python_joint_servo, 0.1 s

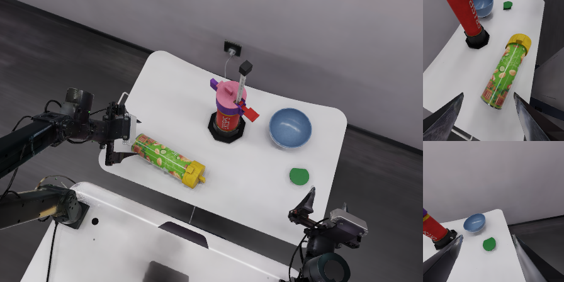R joints 3 0 0 -11 3 13, 243 -307 193, 97 -2 -23, -7 -97 -22, 88. L joints 8 73 30 -26 41 74, 246 222 120, 31 -62 -72, -94 -32 -13, 88. Camera 75 -68 912, 28 10 -95, 34 -94 0
right.servo_j([0.053, 0.002, 0.006, -0.185, 0.052, 0.225])
right.gripper.move(0.088)
left.servo_j([0.136, 1.268, 0.532, -0.453, 0.709, 1.295])
left.gripper.move(0.088)

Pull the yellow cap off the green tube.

left.servo_j([0.060, 1.395, 0.639, -0.577, 0.654, 1.446])
